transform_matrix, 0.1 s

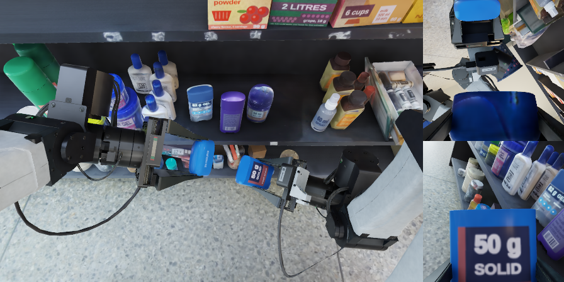R 289 -97 47, 39 90 -17, 85 -29 44, 56. L 257 28 182, 7 -93 -37, 82 -16 54, 57. Camera 54 4 554, 53 0 -85, 0 -100 0
right matrix: -0.343 0.852 0.395 0.289 0.320 -0.289 0.902 -0.097 0.883 0.436 -0.174 0.047; gripper: 0.056
left matrix: 0.562 0.824 0.066 0.257 0.339 -0.157 -0.928 0.028 -0.754 0.544 -0.368 0.182; gripper: 0.057

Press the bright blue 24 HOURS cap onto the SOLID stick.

right matrix: -0.492 0.826 0.275 0.292 0.213 -0.192 0.958 -0.068 0.844 0.529 -0.081 0.092; gripper: 0.014
left matrix: 0.562 0.824 0.067 0.257 0.340 -0.157 -0.927 0.028 -0.754 0.544 -0.368 0.182; gripper: 0.016
